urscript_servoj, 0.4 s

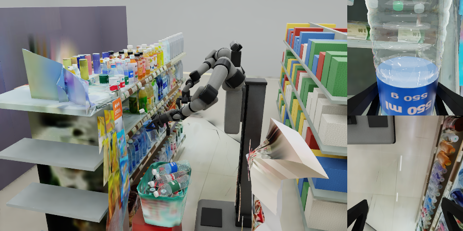R joints -54 74 -74 -142 -6 58 -58, 294 -179 82, -3 1 -100, 100 0 -3, 89. L joints -47 59 -83 -114 -109 18 -50, 490 153 81, 89 3 -45, -5 100 -4, 59. Camera 97 1851 779, 13 -93 -34, -99 -14 0
servoj([-0.9378, 1.2842, -1.2997, -2.4853, -0.0979, 1.0189, -1.0202]) # right
rq_move(2) # right
servoj([-0.8202, 1.0279, -1.4432, -1.9981, -1.8970, 0.3170, -0.8725]) # left
rq_move(87) # left

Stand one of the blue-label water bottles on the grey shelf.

servoj([-0.8247, 0.9465, -1.4138, -1.9122, -2.0471, 0.3723, -0.8781]) # left
rq_move(202) # left
